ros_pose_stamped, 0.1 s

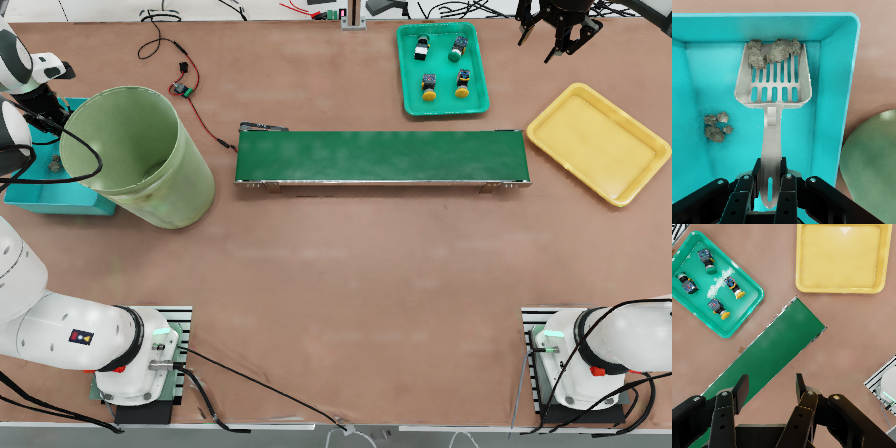R 494 -327 433, 0 0 -100, -71 -70 0, 55. L 489 741 136, -24 1 -97, -4 -100 0, 23. Camera -47 29 1034, 32 2 -95, 0 -100 -2
right_pose: {position: {x: 0.4936, y: -0.3274, z: 0.4329}, orientation: {x: 0.922, y: -0.386, z: 0.000, w: 0.002}}
right_gripper: {position: 0.0552}
left_pose: {position: {x: 0.4892, y: 0.7413, z: 0.1359}, orientation: {x: -0.993, y: 0.020, z: 0.119, w: 0.004}}
left_gripper: {position: 0.0225}

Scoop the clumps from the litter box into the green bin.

right_pose: {position: {x: 0.4936, y: -0.3274, z: 0.4330}, orientation: {x: 0.923, y: -0.385, z: 0.000, w: 0.002}}
right_gripper: {position: 0.0549}
left_pose: {position: {x: 0.4839, y: 0.7404, z: 0.1388}, orientation: {x: -0.993, y: 0.021, z: 0.113, w: -0.001}}
left_gripper: {position: 0.0003}
